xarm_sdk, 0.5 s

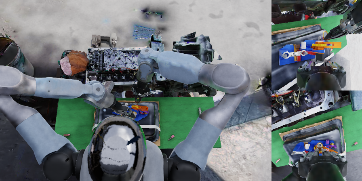R 348 -39 671, -33 12 -94, -24 -97 -4, 12. L 271 -16 632, -16 -60 -78, -20 -75 63, 30. Camera -28 -38 1726, 38 1 -92, 6 -100 1
right.set_servo_cartesian([347.9, -38.9, 671.2, -177.3, 20.2, -13.1])
right.set_gripper_position(97)
left.set_servo_cartesian([270.6, -16.0, 632.4, 141.3, 0.1, -14.8])
left.set_gripper_position(245)

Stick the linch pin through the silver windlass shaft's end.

right.set_servo_cartesian([346.7, -40.4, 670.8, -177.8, 21.8, -12.6])
right.set_gripper_position(0)
left.set_servo_cartesian([270.5, -16.1, 632.4, 141.2, 0.1, -14.7])
left.set_gripper_position(0)
